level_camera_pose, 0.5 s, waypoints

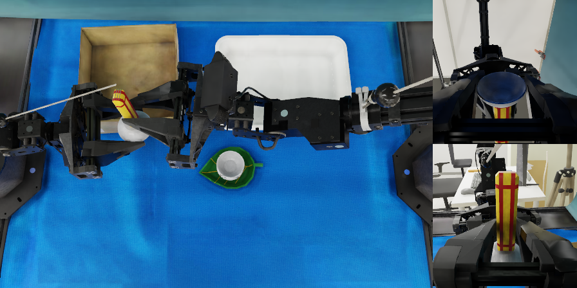R -121 527 203, -100 3 8, 8 1 100, 20. L -129 585 201, 100 0 10, -9 3 99, 53. Camera 798, 0 96 28, 100 0 0
R470632301400503508508501600020 L468646300600500510491503599053

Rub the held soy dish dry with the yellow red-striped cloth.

R469634300400503508508501600000 L468647300600500510490504599013
